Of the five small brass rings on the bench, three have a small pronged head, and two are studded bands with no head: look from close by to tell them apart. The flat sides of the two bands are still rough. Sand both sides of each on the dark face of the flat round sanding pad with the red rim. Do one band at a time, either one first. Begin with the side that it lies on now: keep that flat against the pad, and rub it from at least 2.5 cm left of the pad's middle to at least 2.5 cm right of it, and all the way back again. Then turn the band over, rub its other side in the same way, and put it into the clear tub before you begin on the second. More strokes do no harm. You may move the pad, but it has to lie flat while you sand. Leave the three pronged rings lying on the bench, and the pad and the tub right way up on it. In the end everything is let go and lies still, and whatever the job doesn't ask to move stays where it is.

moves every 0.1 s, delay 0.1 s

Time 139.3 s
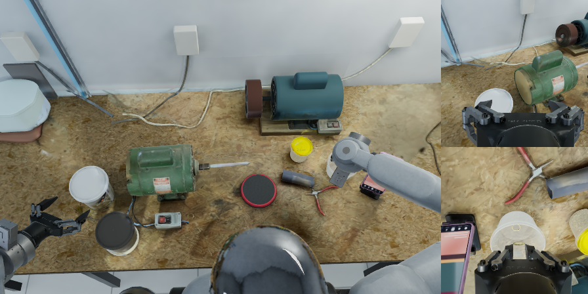C561 R605787387522591535416500554021e646684301 L398733336529560575593502462102e402699195

R506515505
R505515506
R506515504
R505512504
R503509504
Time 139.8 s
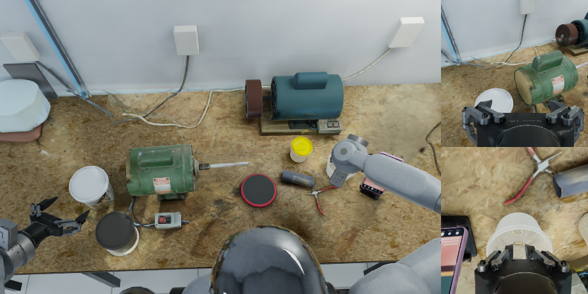C561 R607793389523591535416500555021e645686303 L398733336529560575593502462102e402699195

R502508503
R502507502
R503506502
R503505502
R502505502
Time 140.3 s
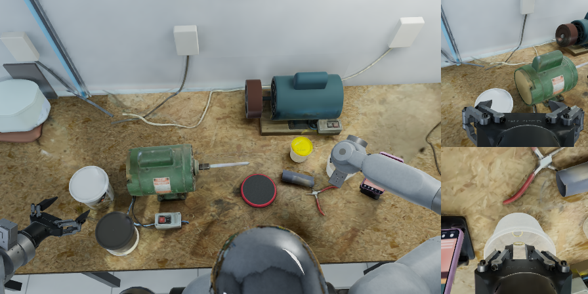C561 R608797390523591535416500555021e644688305 L398733336529560575593502462102e402699195

R502505501
R501503501
hold
hold
hold
